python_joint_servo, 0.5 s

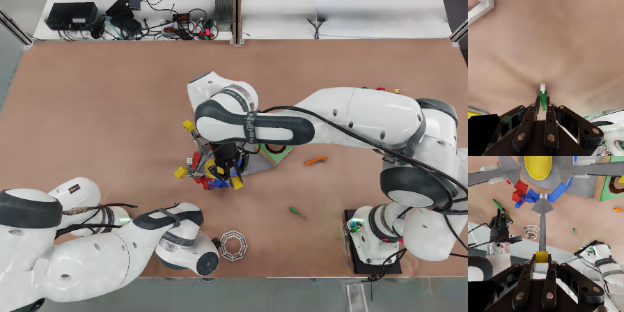R joints 64 24 2 -88 25 83 35, 113 17 285, -57 -26 -78, 45 -89 -4, 26. L joints 38 -21 -144 -150 5 139 26, -6 225 21, 36 35 -87, -70 72 0, 14. Camera -83 20 1058, 34 0 -94, 0 -100 0
right.servo_j([1.121, 0.425, 0.026, -1.530, 0.430, 1.447, 0.608])
right.gripper.move(0.026)
left.servo_j([0.670, -0.359, -2.522, -2.623, 0.092, 2.425, 0.455])
left.gripper.move(0.014)

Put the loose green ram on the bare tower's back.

right.servo_j([1.123, 0.425, 0.024, -1.529, 0.430, 1.447, 0.608])
right.gripper.move(0.000)
left.servo_j([0.629, -0.264, -2.465, -2.632, 0.156, 2.347, 0.420])
left.gripper.move(0.000)
